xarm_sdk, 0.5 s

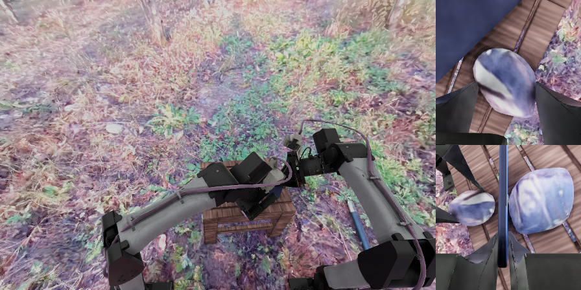R 269 -162 278, 12 91 -40, 88 -28 -38, 9. L 210 -74 244, 26 -51 -82, -88 -47 0, 65. Camera -67 30 823, 69 0 -73, -3 -100 -2
right.set_servo_cartesian([269.2, -162.2, 277.7, -136.0, -56.5, 33.1])
right.set_gripper_position(88)
left.set_servo_cartesian([209.9, -74.4, 243.5, 179.7, -34.8, -61.8])
left.set_gripper_position(633)

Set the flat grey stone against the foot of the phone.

right.set_servo_cartesian([270.4, -163.3, 274.9, -137.3, -55.6, 33.9])
right.set_gripper_position(0)
left.set_servo_cartesian([207.0, -79.8, 252.0, 177.8, -36.3, -61.8])
left.set_gripper_position(226)
